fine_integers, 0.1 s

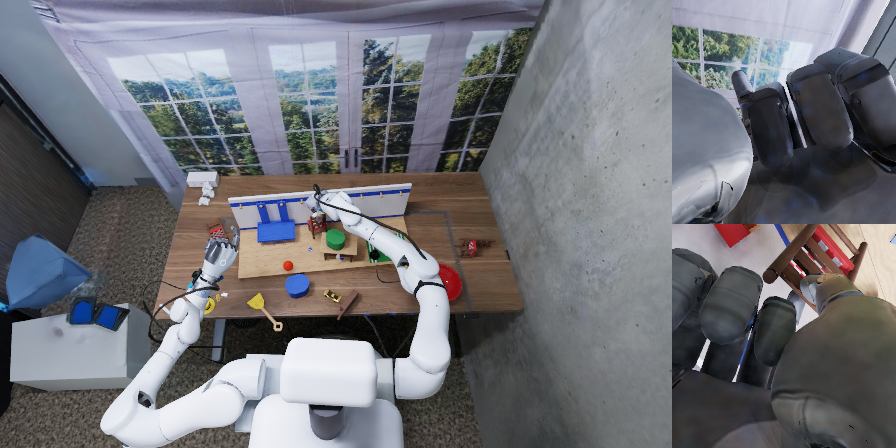R 670 66 180, 8 -19 -98, -94 -34 -1, 2, tips -48 -153 236, -47 -159 237, -21 -128 155, -1 -126 152, 16 -134 143. L 498 367 314, 92 34 -17, 33 -50 80, 54, tips -78 141 218, -77 205 217, -33 154 119, -11 157 116, 4 170 108. Camera -157 -15 1381, 55 0 -83, 1 -100 0
67027,6571,18013,24725,-17269,2673,195,-4794,-15286,23609,-4720,-15947,23664,-2077,-12815,15475,-68,-12624,15180,1582,-13363,14309,49845,36743,31375,17035,13063,17364,5402,-7806,14124,21778,-7700,20484,21690,-3328,15411,11907,-1108,15697,11636,428,16980,10762

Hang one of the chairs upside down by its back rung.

66541,6908,18730,25763,-16775,2757,0,-4819,-15246,23635,-4723,-15957,23669,-2077,-12815,15475,-67,-12623,15182,1582,-13363,14309,50637,35713,31028,17430,13532,16280,5634,-7783,14181,21777,-7669,20410,21691,-3327,15410,11908,-1108,15697,11637,428,16980,10762
